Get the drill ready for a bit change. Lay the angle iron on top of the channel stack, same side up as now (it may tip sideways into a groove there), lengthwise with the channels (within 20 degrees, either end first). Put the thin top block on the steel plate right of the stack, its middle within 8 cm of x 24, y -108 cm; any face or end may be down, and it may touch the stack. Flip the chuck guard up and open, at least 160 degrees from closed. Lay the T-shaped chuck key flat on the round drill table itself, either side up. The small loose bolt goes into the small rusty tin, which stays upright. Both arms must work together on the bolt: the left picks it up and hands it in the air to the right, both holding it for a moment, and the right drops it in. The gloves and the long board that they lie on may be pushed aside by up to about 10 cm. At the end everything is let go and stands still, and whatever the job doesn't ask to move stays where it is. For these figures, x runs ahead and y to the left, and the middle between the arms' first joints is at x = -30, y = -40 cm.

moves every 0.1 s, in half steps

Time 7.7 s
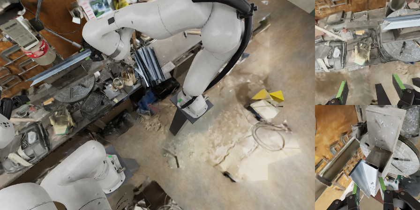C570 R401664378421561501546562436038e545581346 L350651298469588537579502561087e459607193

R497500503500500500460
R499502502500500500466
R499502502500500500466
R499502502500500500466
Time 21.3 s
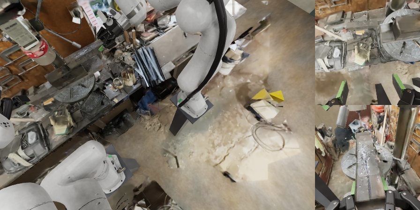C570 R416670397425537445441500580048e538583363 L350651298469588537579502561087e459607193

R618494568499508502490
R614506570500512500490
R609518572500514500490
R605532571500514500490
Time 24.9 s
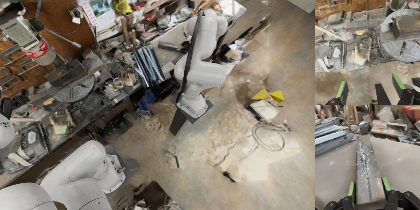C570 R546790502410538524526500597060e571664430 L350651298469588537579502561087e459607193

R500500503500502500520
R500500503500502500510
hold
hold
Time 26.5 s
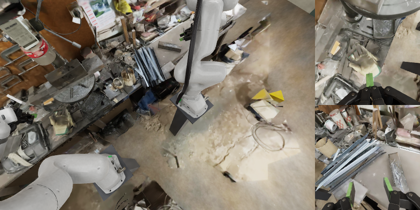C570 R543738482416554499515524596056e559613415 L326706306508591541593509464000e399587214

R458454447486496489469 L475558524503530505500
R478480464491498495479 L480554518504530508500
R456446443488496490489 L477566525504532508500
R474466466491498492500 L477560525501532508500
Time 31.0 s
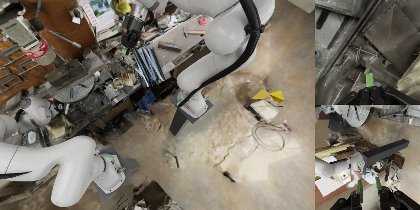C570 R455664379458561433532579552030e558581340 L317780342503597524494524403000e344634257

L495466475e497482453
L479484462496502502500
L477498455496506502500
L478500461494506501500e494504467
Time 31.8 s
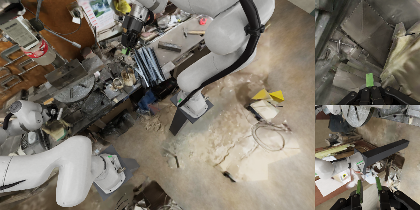C570 R455664379458561433532579552030e558581340 L311777330503598519490519402000e342633245

L499500504
hold
hold
hold
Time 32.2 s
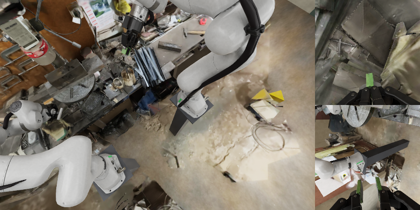C570 R455664379458561433532579552030e558581340 L310777330503598519490519402000e342633245

hold
L515500520504510498523
L528498541505518497523
L543502561505522491520
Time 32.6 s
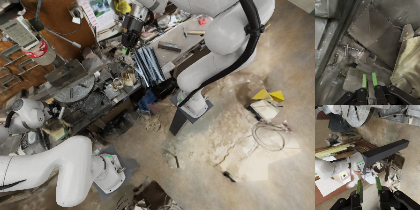C570 R455664379458561433532579552030e558581340 L315777336506598521481522404017e342635246

L544506567502524491511
L537520559494520495500
L529534547486514501500
L518536538483508504500e502530558
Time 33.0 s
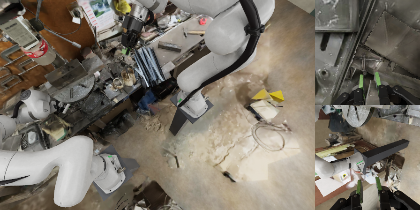C570 R455664379458561433532579552030e558581340 L323781347511598514469517407023e341641254

L515536533483506504500e504532552
L504522511492502501500
L497506503
L494498495
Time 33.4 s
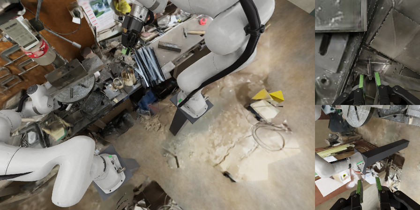C570 R455664379458561433532579552030e558581340 L324785350510599508467511406023e341645260

L500498497
L503498503
hold
hold
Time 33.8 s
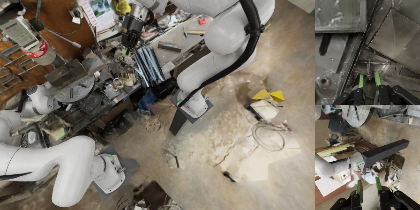C570 R455664379458561433532579552030e558581340 L324785350510599509467511406023e341645260

hold
L499514502495506506500
L499528502490514512500
L499532504493510512500
L499528507
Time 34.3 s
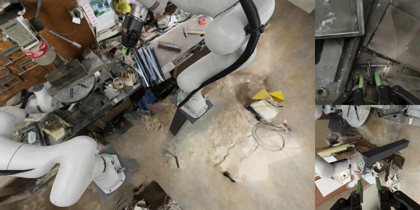C570 R455664379458561433532579552030e558581340 L325789351504600503461505408023e343646265

L494522498
L495518496
L500506503
L500502503e497510495
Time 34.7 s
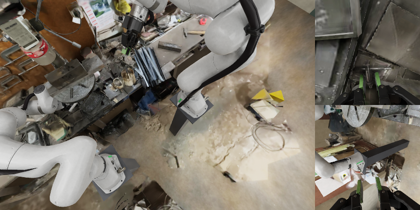C570 R455664379458561433532579552030e558581340 L324792350505600504461506408023e342648265

L499502502499500502477e495510493
L497504500500500500477
L499502502500500500480
L499502502500500500486
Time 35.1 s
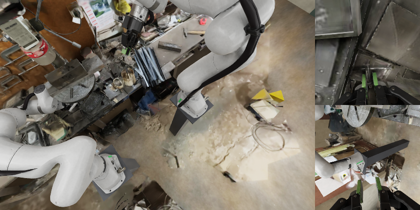C570 R455664379458561433532579552030e558581340 L324792351504600504461505408014e342648264

L500502500500500500486
L500502500500500500486
L498478496501500498490
L496456492504500495490
L497422469510500490490
L501406452516500487490
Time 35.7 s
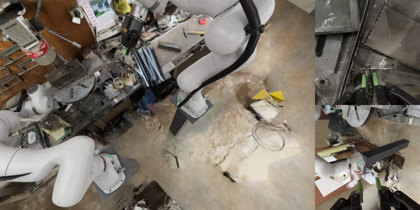C570 R455664379458561433532579552030e558581340 L323781348508599509461512408014e341642255

L510404428522500489490
L515408419524502493490e510438361
L526410418521504496490e526436371
L528406422516504500490
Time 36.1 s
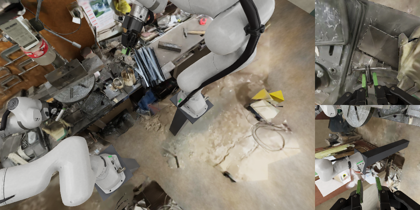C570 R455664379458561433532579552030e558581340 L325762332512596525461528412014e344629230

L537408427509504502490
L544406430506506502490
L543404432503506503490e577430413
L544402430503506503490
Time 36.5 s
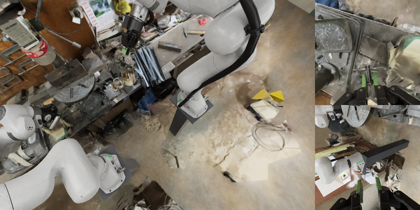C570 R455664379458561433532579552030e558581340 L332742319511595529457531415014e358614212

L548394441503506503490
L554388453502506504490
L557380469499506504490
L559378479499504504490
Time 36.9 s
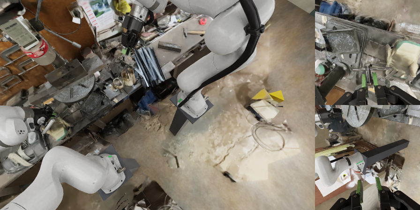C570 R455664379458561433532579552030e558581340 L342718311508595531452530418014e378605195

L561374498
L563376508499502502490e556526435
L573392531496504505490
L581408546493502505490
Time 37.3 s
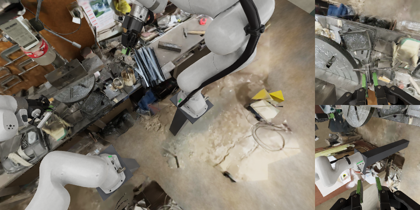C570 R455664379458561433532579552030e558581340 L355692316505595531449529419014e389607185

L589448568492500504490
L587474579491500505490
L583504588491500505490
L579512590492500504490
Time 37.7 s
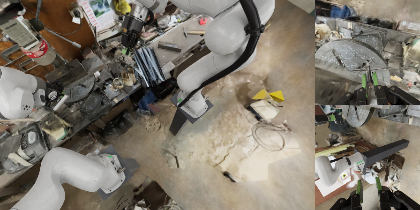C570 R455664379458561433532579552030e558581340 L373687333501597526448522418014e386598200

L561530573492500504490
L549542561493500502490
L522554533
L503560513
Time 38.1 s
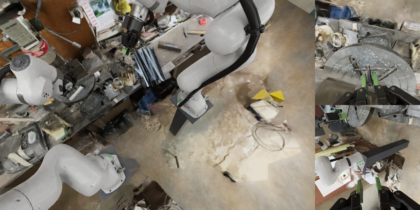C570 R455664379458561433532579552030e558581340 L381695344499597522447519417014e387590218

L496550499
L501538498
L503520500497500500516
L501512498497498500516
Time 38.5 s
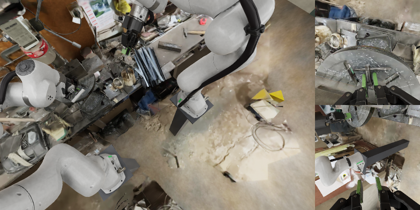C570 R455664379458561433532579552030e558581340 L380700344500597522447519417018e387588222

L501506498498498499516
L503508497498500499507
L503508497
L503508497
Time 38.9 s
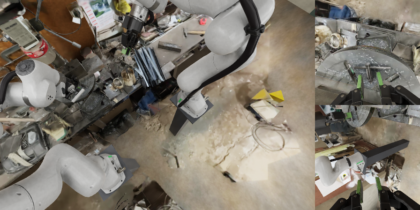C570 R455664379458561433532579552030e558581340 L380701344500598522447519417030e387588222

L503506497
L501504498
hold
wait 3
L499478494
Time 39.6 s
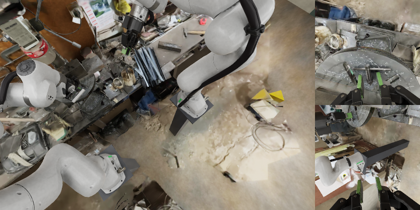C570 R455664379458561433532579552030e558581340 L381701343500598522447519417029e387588222

L500456490
L480436458504498498500
L460436431507496495500
L435456400512494492500
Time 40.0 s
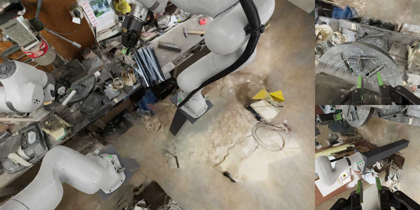C570 R455664379458561433532579552030e558581340 L375689334503597526450524417029e386596203

L425476389513492490500
L417504390513490490500
L416518398512490489500
L415546415506486487500
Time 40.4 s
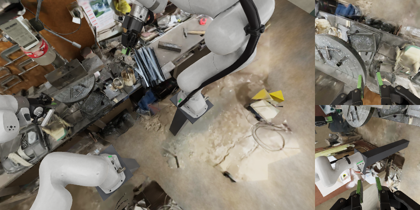C570 R455664379458561433532579552030e558581340 L357691312509593535460535415029e392611180

L415566427503484484500
L417590453500482484500
L420602468499480486500
L429610489493476486500
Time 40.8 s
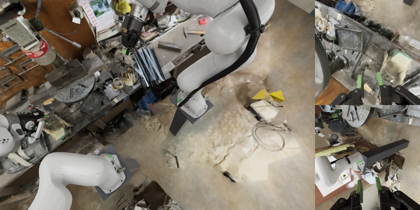C570 R455664379458561433532579552030e558581340 L341710301515592536479539410029e389612182

L433612502491470485500
L441610521491464485514
L449612533491460485514e396508586
L462606549487456487511
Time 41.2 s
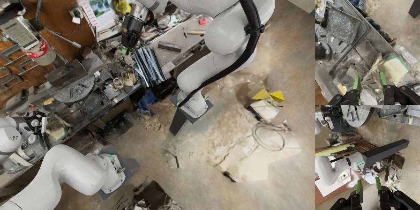C570 R455664379458561433532579552030e558581340 L330733305516592535510533406043e370610199

L466602557486454489500
L472594565485454490500
L474594564486452489500
L480590566488458490500e435550599
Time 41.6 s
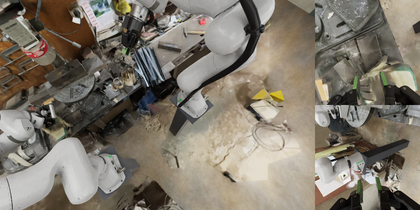C570 R455664379458561433532579552030e558581340 L324753318513595530546521413044e354615222

L484586570489464491500e444560591
L492576573491472492500
L493566575491478495500
L502556577493482496500
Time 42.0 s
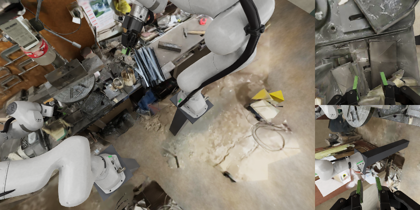C570 R455664379458561433532579552030e558581340 L323768334513596526563513423044e345626241

L502554577495486496500
L504554571497488497500
L502556564496490499500
L503550549496496502500
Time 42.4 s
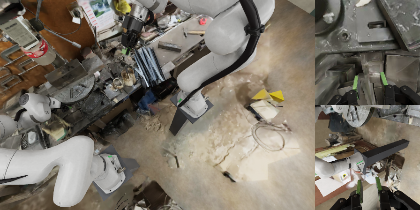C570 R455664379458561433532579552030e558581340 L324778348512596524569510428044e343636255

L501544540e492546535
L499526514e492530506
L498510499
L503496497
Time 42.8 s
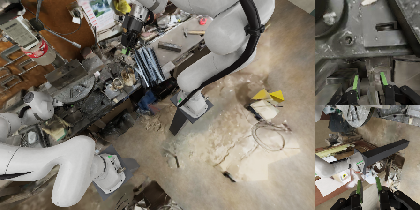C570 R455664379458561433532579552030e558581340 L324783352511596524569510428044e342641259

L506496499
L504502498
L504502498
hold
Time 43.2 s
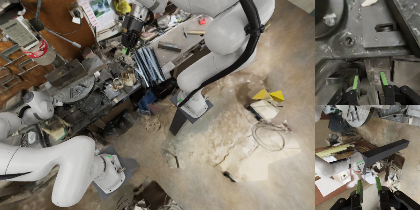C570 R455664379458561433532579552030e558581340 L324782352511596524569510428044e342641259

hold
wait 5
L507510511499500502500
L512518523496498502500
L506524533493498505500
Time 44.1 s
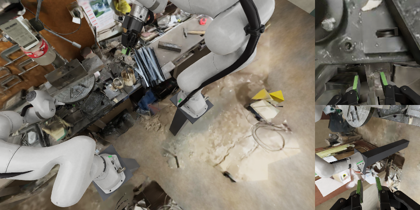C570 R455664379458561433532579552030e558581340 L326784353511597523569509428044e342642261

L492520535494500508500
L482516529494500508500e504524524
L480516525495498506500e498530512
L479516522496498505500
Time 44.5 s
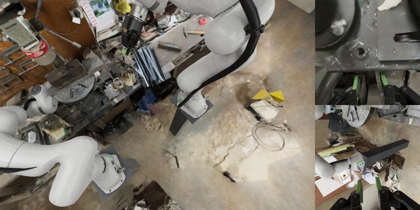C570 R455664379458561433532579552030e558581340 L323788360506598518569509428044e343647268

L482514522496500505500
L489514520496500505500
L489516517496500505500
L493510512e497520503
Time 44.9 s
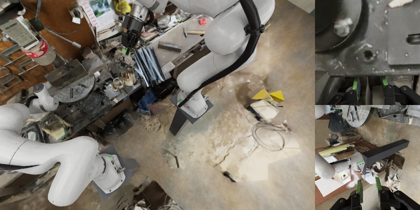C570 R455664379458561433532579552030e558581340 L322791362504599515569508428044e344650271

L491502511e495516496
L500500500500500500500
hold
hold
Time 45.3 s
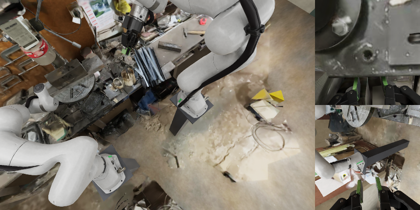C570 R455664379458561433532579552030e558581340 L322792362504599515569508428044e343652270

hold
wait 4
L499498502504500501500
L497496503506502502500
L499496502509502502500
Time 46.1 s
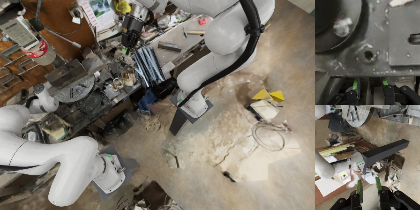C570 R455664379458561433532579552030e558581340 L322792363503598517568511428044e343651269

L500496500509502502500
L499496502507502504500e491508480
L499496502507502504500e492508481
L496498507507500504500
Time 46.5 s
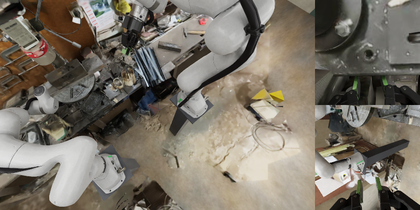C570 R455664379458561433532579552030e558581340 L321791363501597523567516427044e342652267

L496502507506500505500
L499502504
Le498504496
Le496504492
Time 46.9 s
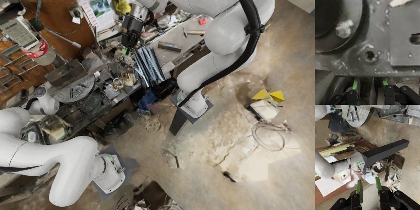C570 R455664379458561433532579552030e558581340 L321791364499597524566519428044e342652268

hold
hold
hold
hold
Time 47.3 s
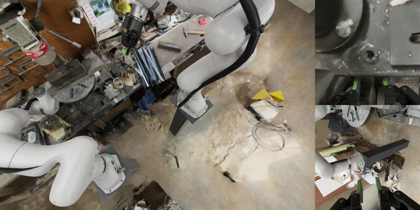C570 R455664379458561433532579552030e558581340 L321791364499597525566519428044e342653267

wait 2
L500502500
L500506500
L500508500500500497500
L500508500
L500508500497500497500
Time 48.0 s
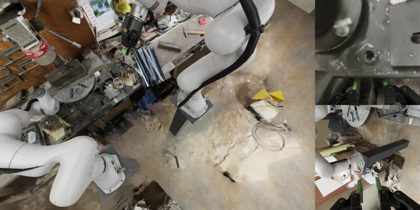C570 R455664379458561433532579552030e558581340 L321792364500597524567518428044e342655266

L500506500
L502508501e496516492
L503508500e495516488
L501508496500498497500
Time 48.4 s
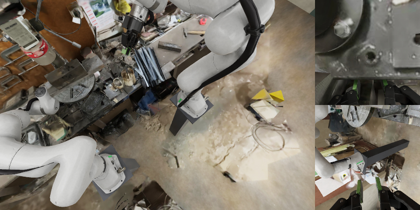C570 R455664379458561433532579552030e558581340 L321793365501597524567517428043e341657265

L501510496
L503510497
L505506497
L505506497
L505506497
L505506497
L505506497
L505506497
L505506497
L505506497
L505506497
L505506497
L505506497
L505506497
L501502498
L500498500500500500500
L500490500502500501500
L503482500502500504500
